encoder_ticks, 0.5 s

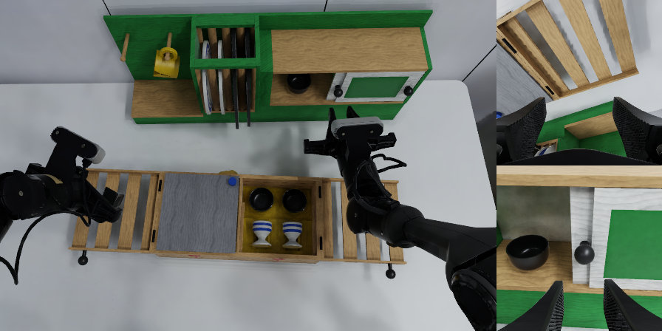R joints 22 112 -46 27 -51 -14, 476 -194 140, 96 3 -27, 3 -100 1, 28. L joints -4 89 -56 -15 42 37, 340 247 161, 32 -19 -93, 51 86 0, 70. Camera 137 -3 799, 35 -1 -94, -5 -100 0
2296,3321,1527,2356,1472,1884,28,1999,3060,1410,1873,2526,2464,70

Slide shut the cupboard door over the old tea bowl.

2295,3313,1529,2355,1467,1883,28,1999,3060,1410,1873,2526,2464,70
